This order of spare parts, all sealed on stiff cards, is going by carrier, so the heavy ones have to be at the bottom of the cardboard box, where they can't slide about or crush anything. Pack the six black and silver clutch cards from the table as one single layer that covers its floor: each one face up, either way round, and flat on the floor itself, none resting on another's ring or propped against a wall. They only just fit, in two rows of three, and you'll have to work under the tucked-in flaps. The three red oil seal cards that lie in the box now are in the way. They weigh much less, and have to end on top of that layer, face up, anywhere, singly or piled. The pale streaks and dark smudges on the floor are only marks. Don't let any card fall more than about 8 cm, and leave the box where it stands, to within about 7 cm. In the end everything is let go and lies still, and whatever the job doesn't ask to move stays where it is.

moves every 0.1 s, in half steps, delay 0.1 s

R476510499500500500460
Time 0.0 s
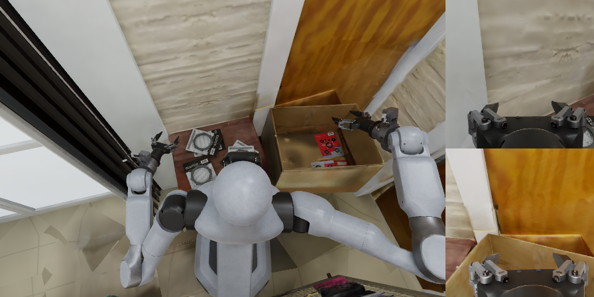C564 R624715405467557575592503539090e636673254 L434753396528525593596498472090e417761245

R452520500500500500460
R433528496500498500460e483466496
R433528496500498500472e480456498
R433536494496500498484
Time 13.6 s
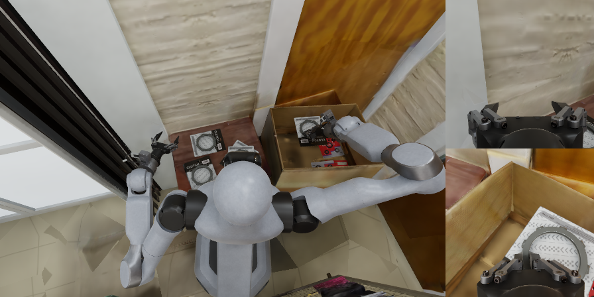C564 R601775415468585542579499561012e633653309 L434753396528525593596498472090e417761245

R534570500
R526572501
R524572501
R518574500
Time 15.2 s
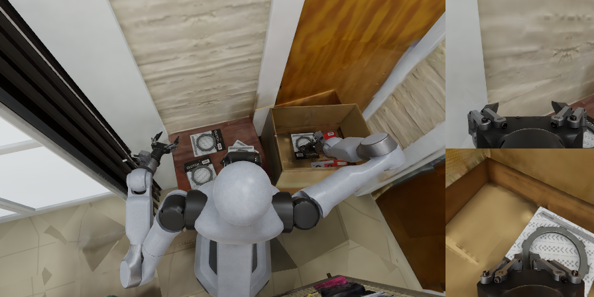C564 R610828420468585542579500561012e636685338 L434753396528525593596498472090e417761245

R498532520
R500528514
R499524508
R498522504
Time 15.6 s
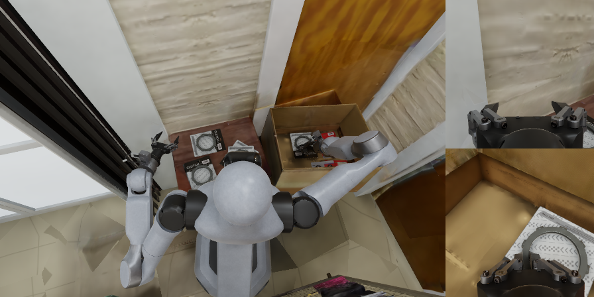C564 R610833424468585542579499561012e634690343 L434753396528525593596498472090e417761245

R498518502
R498516500
R498518500
R498520498
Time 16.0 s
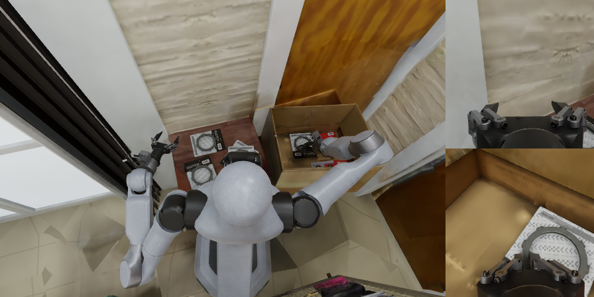C564 R610836425468585542579499561012e633692345 L434753396528525593596498472090e417761245

R498514498
R500508498
hold
R498502498
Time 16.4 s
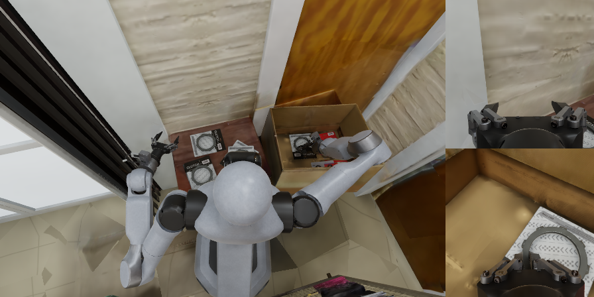C564 R610838425468585542579499561012e632694346 L434753396528525593596498472090e417761245

R496502498
R496502498
R498502496
R500502496
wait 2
R498500498500500500540
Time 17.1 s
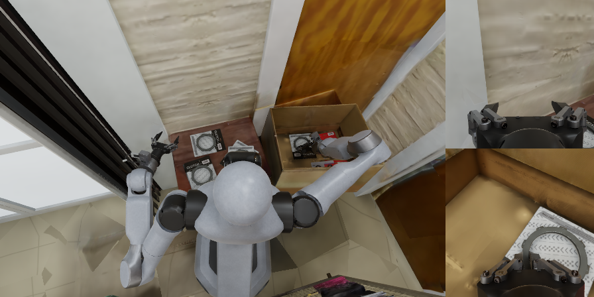C564 R609838425468585542579499561012e632694346 L434753396528525593596498472090e417761245

R500500500500500500540
R500498500500500500540
R502498500500500500523
R506480501499490494509
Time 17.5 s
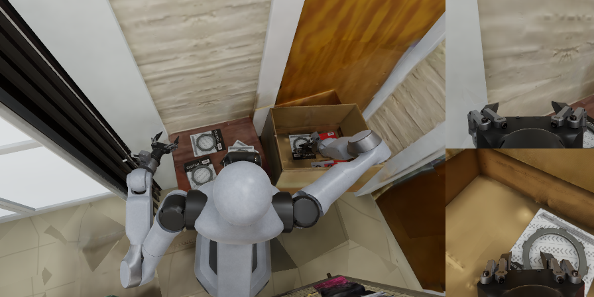C564 R609838425468585542579500561053e632693346 L434753396528525593596498472090e417761245

R512462501499480488500
R523464507498474484500
R535480504496470482500
R545490505498468480500
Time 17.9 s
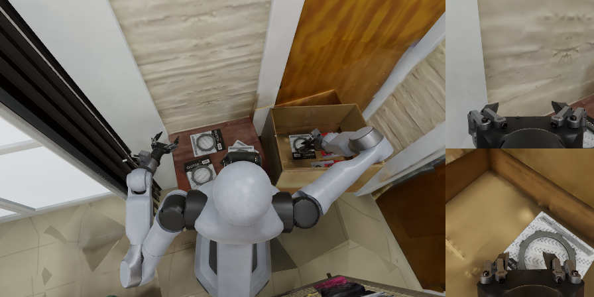C564 R611834424469588535569495573058e630688347 L434753396528525593596498472090e417761245

R546490511499466478500
R541492507497466478500
R537492510498468480500
R537494508498468480500
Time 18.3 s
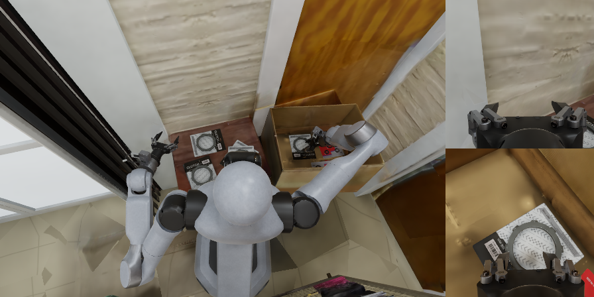C564 R618833424475593526547488587058e626686351 L434753396528525593596498472090e417761245

R537494506498468480500
R537494506498468480500
R537494506498468480500
R535494506498468480500
